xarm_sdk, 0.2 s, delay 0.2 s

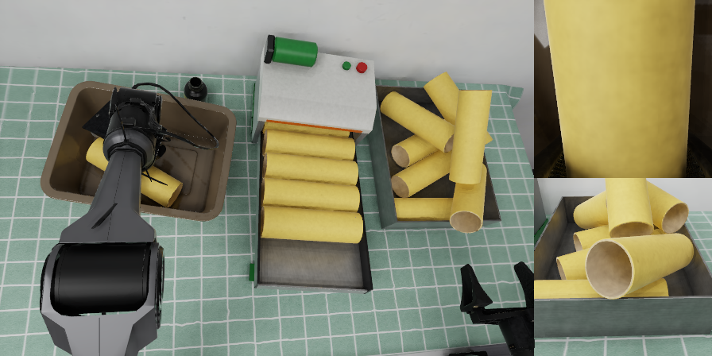R 178 -296 145, 96 -4 -28, -3 -100 2, 100. L 406 315 31, -6 14 -99, 82 -56 -14, 54. Camera 156 206 733, 31 -19 -93, -7 -98 17
right.set_servo_cartesian([178.3, -296.4, 145.4, 176.0, -73.5, 1.8])
right.set_gripper_position(850)
left.set_servo_cartesian([406.1, 315.4, 31.4, -172.2, -4.7, 54.7])
left.set_gripper_position(456)

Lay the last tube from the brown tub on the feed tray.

right.set_servo_cartesian([178.4, -296.5, 145.5, 175.8, -73.5, 2.0])
left.set_servo_cartesian([412.1, 308.8, 67.8, -176.4, -7.2, 55.4])
left.set_gripper_position(361)
